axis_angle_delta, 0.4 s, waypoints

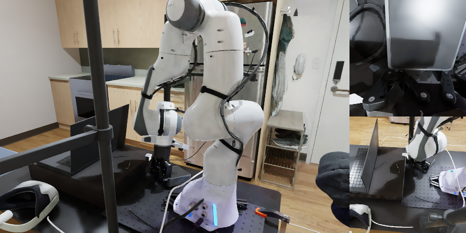R 280 -86 18, -2 21 -98, -86 50 13, 65. Camera -149 623 574, 43 -85 -30, -89 -45 0

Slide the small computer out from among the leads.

position: -3.1 -3.0 0.2; rotation: 0.49 0.05 -0.87 2.4; gripper: 6.4
